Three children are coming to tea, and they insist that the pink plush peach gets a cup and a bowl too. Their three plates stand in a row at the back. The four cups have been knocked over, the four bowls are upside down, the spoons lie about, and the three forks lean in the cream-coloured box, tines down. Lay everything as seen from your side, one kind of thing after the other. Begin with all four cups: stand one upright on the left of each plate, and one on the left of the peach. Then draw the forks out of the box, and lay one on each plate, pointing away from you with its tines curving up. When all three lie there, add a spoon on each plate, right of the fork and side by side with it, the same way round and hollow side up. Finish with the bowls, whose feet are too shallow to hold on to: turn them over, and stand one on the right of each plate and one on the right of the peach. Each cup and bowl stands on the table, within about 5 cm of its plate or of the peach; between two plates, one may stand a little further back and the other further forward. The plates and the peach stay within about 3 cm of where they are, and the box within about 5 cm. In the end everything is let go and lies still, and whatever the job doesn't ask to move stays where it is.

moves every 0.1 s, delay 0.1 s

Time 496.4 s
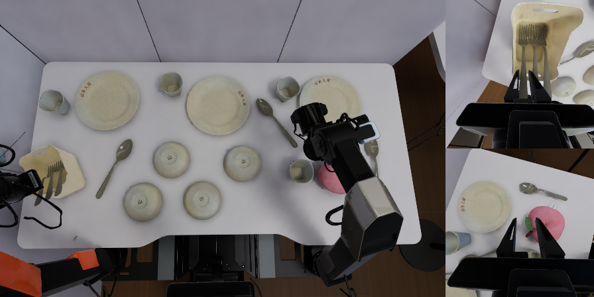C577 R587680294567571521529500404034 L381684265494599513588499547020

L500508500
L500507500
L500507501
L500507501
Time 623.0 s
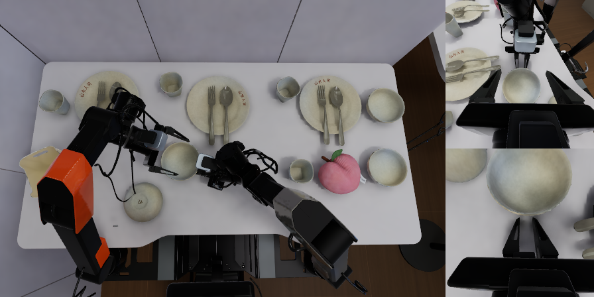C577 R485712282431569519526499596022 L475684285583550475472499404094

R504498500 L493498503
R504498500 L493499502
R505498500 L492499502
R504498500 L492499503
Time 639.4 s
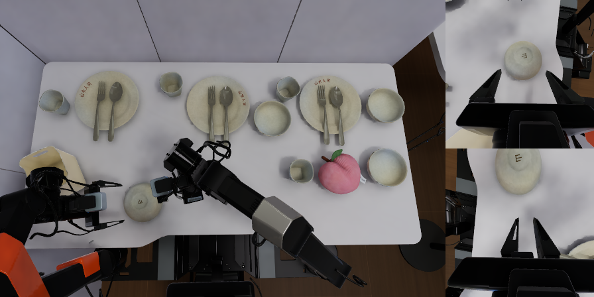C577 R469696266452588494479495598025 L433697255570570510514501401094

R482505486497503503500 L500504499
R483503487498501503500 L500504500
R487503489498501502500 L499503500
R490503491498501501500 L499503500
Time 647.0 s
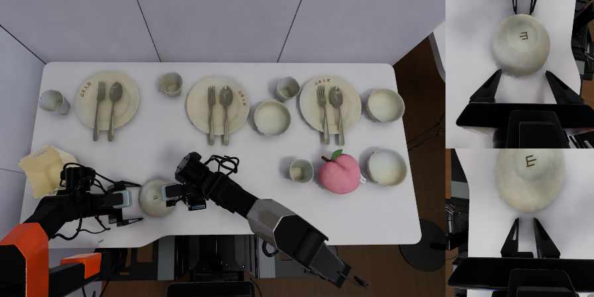C577 R472711262447585492486500599025 L442711257568573508514498401094

L500495508505500501500
L500497504503501500500
L500498503
L500499502
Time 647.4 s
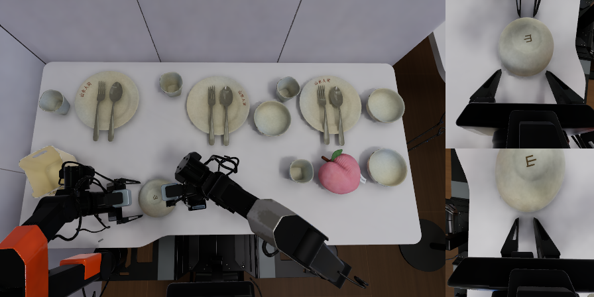C577 R472711262447585492486500599025 L442710259567573512514503401094

hold
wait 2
R499501501 L505502498499499498500
R497502503 L511503497498499495500
R494503502 L511503496498500496500
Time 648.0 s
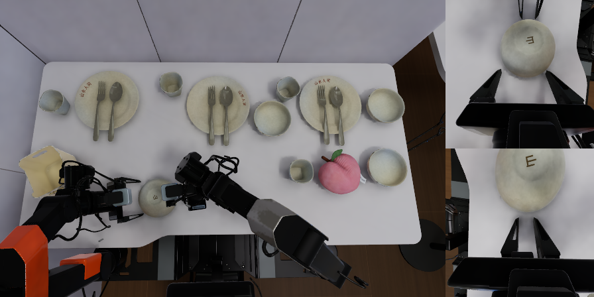C577 R472711262447585492486500599025 L444710259569571512515502401094

R493504500 L509503498
R491503497 L508501499500502499500
R489503494 L507499499501502498500
R488502492 L507498499500502497500
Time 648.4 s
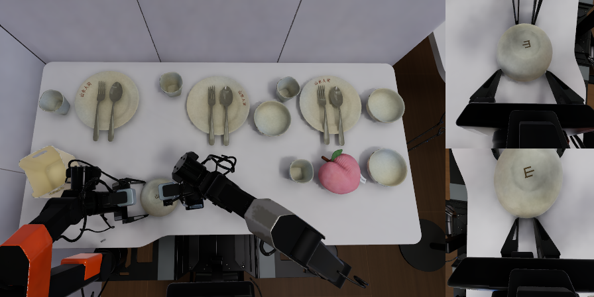C577 R470711263448585493487500599025 L446711259570570511514501401094

R485503489 L508497498500503497500
R484502489500497502500 L509493499500503496500
R484502490500497503500 L509488499500503496500
R484502489499496503500 L511483499501502495500
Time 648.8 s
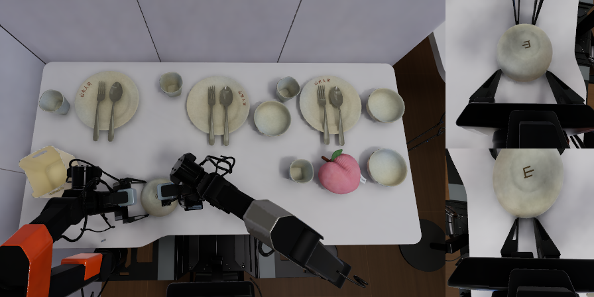C577 R470711262450587494489500599025 L446710259570571510514501401094

R484502489499496504500 L513479499501502493500
R485502490500496505500 L514478499502503492500
R485501491500496507500 L514479499502503491500
R486499491499496508500 L514480499502503491500
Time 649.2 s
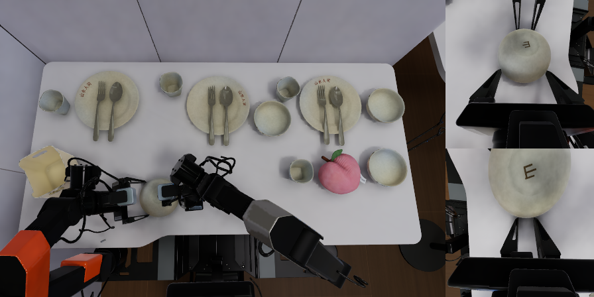C577 R471712262450586494489500599026 L447706259571570511515500401094

R487499492499496509500 L514481498501503490500
R488499492499496510500 L514482498501503490500
R490499493499496510500 L513483498501503490500
R489499493499496507495 L512486498501503492500
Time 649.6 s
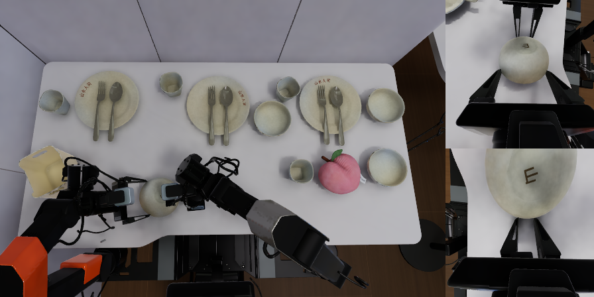C577 R471712262443582493489500599026 L450701259576564512515500401094

R490499493499497506495 L511489498500503493500
R491499494499497507500 L511490497500503494500
R492499493499497507500 L511490497500503494500
R492499493499497506500 L511491497500503494500
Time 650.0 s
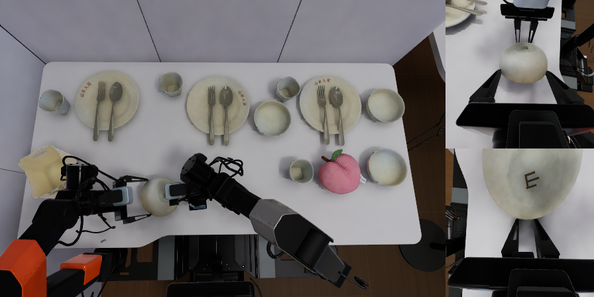C577 R471712262439579493488500599024 L451698259579561512515500401094

R493499494499497506500 L511492497500502494500
R493499494499497505500 L508496497499502496500
R493499494499497503500 L505500497500502498500
R493499494500498502500 L503502496
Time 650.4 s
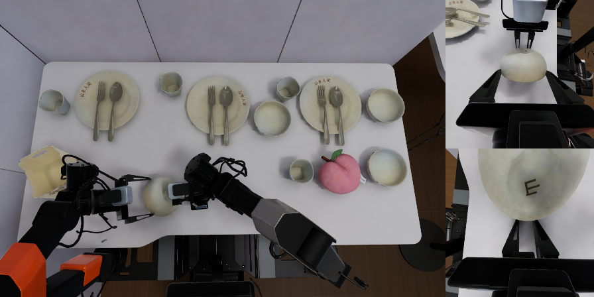C577 R471712262436577492488500599023 L453695260582557512514500401094

R493499494500498502500 L503503496
R493499494499497502500 L502503496
R493499494499497502500 L502503497
R493499494 L502503497
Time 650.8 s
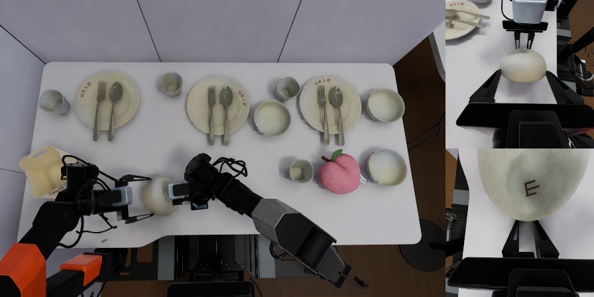C577 R471712262436577492488500599023 L454695260582556512514501401094

R493499494499498502500 L502503497
R493499495499498505500 L507500497498501498500
R494498496499497508500 L512496499498501496500
R496498497499497507500 L514496499500502497500
R498499497499498505500 L512499498499501499500
